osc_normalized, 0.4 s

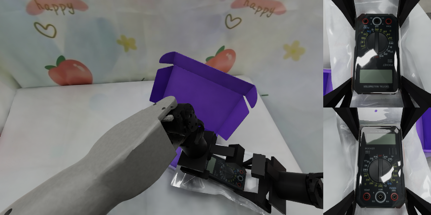R 298 -108 90, 27 51 -81, 88 -47 -1, 67. L 345 -24 91, -27 -48 -83, -88 48 1, 67. Camera 261 129 540, 52 -8 -85, -8 -100 5

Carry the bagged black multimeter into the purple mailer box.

[0.041, 0.109, -0.005, 0.000, 0.000, -0.001, -0.27, 0.037, 0.107, -0.003, -0.002, 0.000, -0.002, -0.27]
